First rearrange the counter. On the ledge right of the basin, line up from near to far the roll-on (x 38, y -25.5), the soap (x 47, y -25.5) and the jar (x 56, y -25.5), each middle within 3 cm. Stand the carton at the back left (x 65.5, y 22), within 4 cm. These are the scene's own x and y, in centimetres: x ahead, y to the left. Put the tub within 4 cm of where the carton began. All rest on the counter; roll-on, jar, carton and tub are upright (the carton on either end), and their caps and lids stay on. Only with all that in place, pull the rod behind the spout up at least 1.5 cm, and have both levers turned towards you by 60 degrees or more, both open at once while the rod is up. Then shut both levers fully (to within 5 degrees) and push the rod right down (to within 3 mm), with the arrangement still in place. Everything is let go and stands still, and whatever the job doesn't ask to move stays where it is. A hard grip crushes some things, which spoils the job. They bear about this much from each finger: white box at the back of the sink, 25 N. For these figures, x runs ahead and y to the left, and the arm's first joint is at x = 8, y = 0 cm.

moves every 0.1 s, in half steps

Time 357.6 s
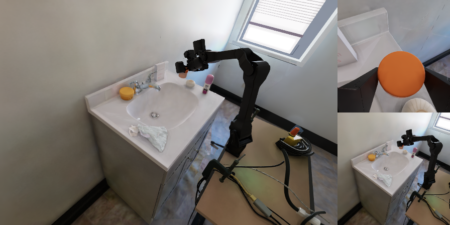C541 R538608480465566567589501545053

R495528511
R494528513
R494528513
R494526513
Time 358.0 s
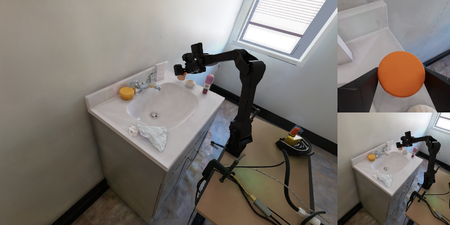C541 R537613482465566567589501545053

R498520508
R497516501
R499514497
R499516497
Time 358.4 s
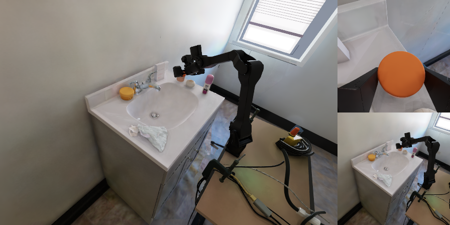C541 R537616483465566567589501545053

R502512501500500500533
R500506500499500502533
R500504500498500499522
hold
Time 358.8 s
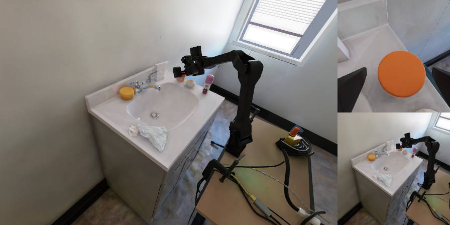C541 R537617483465566567589502545086

hold
hold
hold
R500490500
R501476498
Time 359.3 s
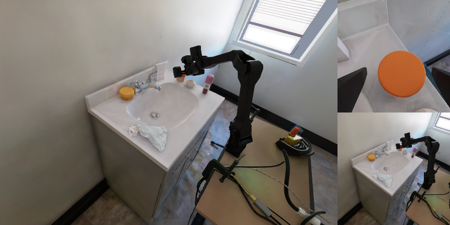C541 R537616483465566566589502545086

R503470499
R500468500
R500468500
R503468499
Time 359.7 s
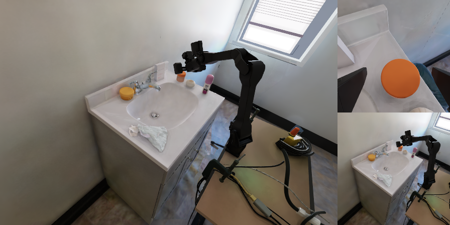C541 R537610483465566566589502545086

R501478498
R500490500
hold
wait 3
R461488490505486504500
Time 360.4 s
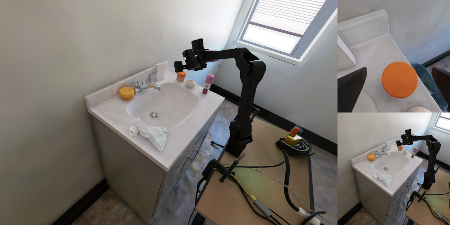C541 R536608483464566567589502546086

R381464465513456510500
R323444436521432515500
R344450435519438512500
R427476467509470505500
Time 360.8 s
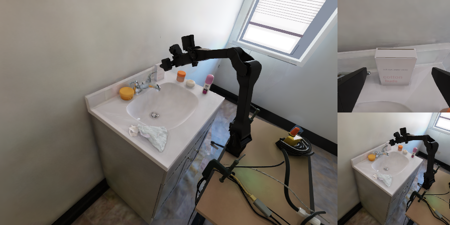C541 R508599472436554554565502576086

R487496494
hold
hold
hold
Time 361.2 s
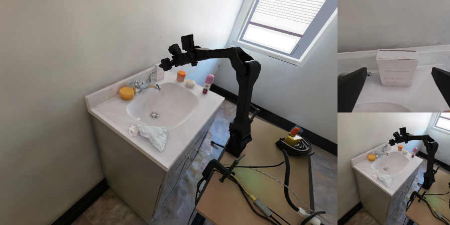C541 R508599472436555554565501576086

hold
R492508506
R485514514500504500500
R480516517
R480514517499504502500
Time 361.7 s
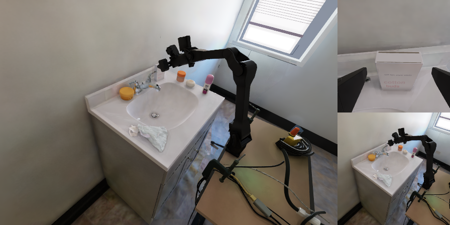C541 R505602475437555555567501575086

R480514517500504500500
R485510514
R485512514
R484514518
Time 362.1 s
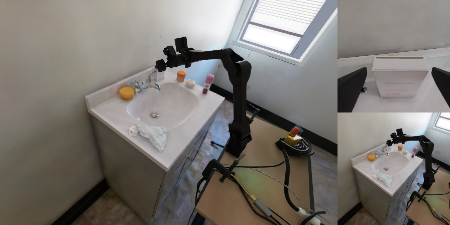C541 R501604478438555556567501574086

R490508512500502500495
R497502503500502500495
R498500499499500502495
R500498500501500503495
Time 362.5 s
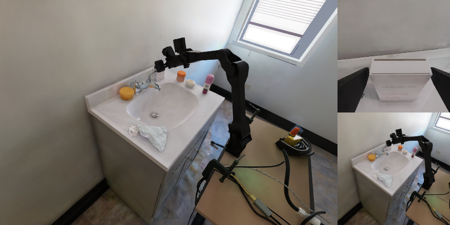C541 R501605478438555556568501573076

R502498501502500501495
R502500501500500500495
R498500499500500500495
R500498500500500500495
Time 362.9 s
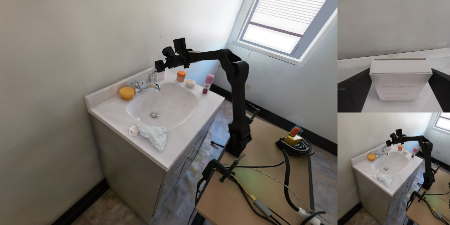C541 R501605478438555556568502573069

R500500500500500500495
R499498502500500500495
R500500500500500500495
R500500500500500500507
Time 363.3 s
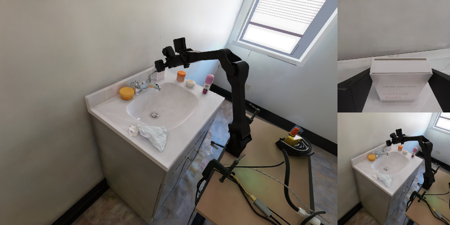C541 R501605478438555556568501573067

hold
R500488500
R501476498
R501468498
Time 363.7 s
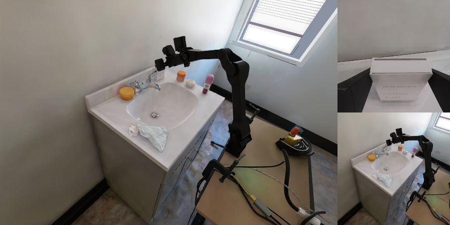C541 R501603478438555556568502573067

R502466501
R500470500
R503472497
R506474494
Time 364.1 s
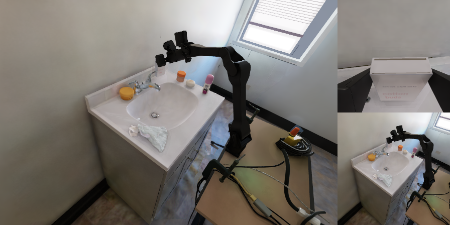C541 R501597478438555556568502573067

R507474492
R507470492
R507472492
R509472492
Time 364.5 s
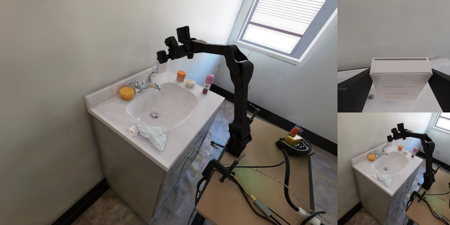C541 R502591477438555556568502573067

R507472492
R509472492
R509472492
R507472492
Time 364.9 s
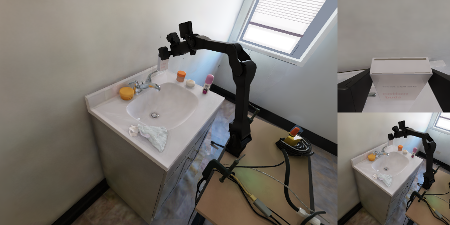C541 R504586475438555556568502573067

R507472492
R507474492
R507470492
R509474492
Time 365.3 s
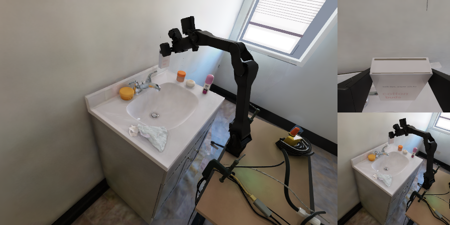C541 R505580474438555556568502573067

R507472492
R506484495
R503492499
hold
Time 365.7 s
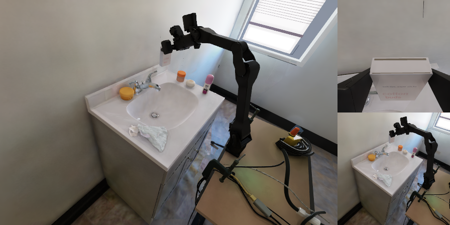C541 R506577473438554557568502573067

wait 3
R487500494
R456504474498498499500
R420504448498496499500
R384508416496492499500
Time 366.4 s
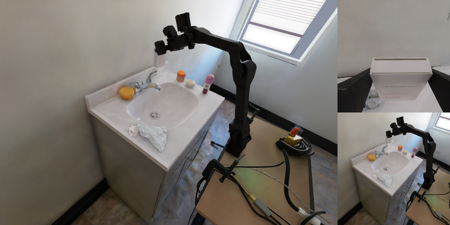C541 R495578466437555554566502575067

R363510388496490499500
R352508362498492499500
R354508337498490499500
R367506320500490500500
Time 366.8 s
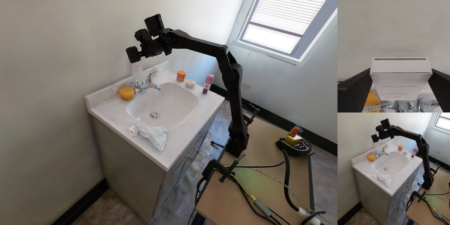C541 R466580436434557549560502580067

R386504316499490502500
R407504322501492504500
R431502344501494504500
R456504379501494503500
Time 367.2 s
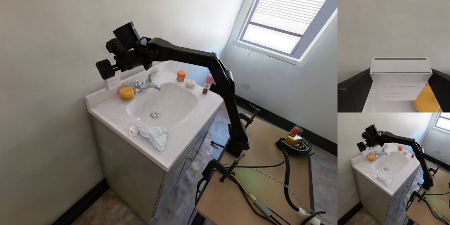C541 R448581402430555545555502584067

R476500428
R492500472
hold
R501500504
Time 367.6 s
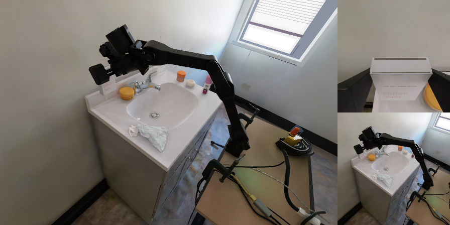C541 R446581395429555545554501584067

hold
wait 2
R496512501
R495520503
R494530505
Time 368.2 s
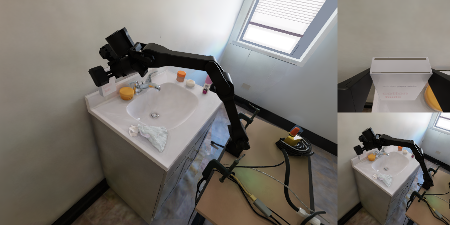C541 R445584396429555545554501584067

R494532506
R492530504
R493530502
R493530502
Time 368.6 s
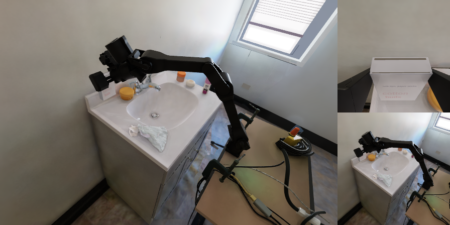C541 R444589397429554545554502584067

R495524503
R495524503
R494526505
R492530504
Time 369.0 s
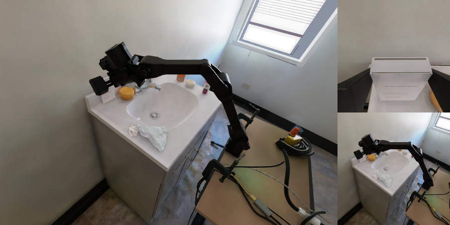C541 R443595397429554545555502584067

R492532504
R494528505
R494530505
R494532505
